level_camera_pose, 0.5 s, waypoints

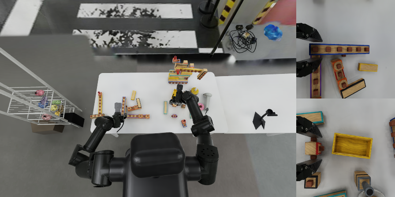R 240 1319 467, 3 99 16, 98 0 -19, 57. L -235 1274 351, 1 89 46, 100 0 -3, 42. Camera 1337, -1 93 37, 100 1 0
R560830367503599516598500481057 L441819338501589546600500497042

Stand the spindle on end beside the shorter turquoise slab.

R560827367503599516598500481017 L441817337501589546600500497043
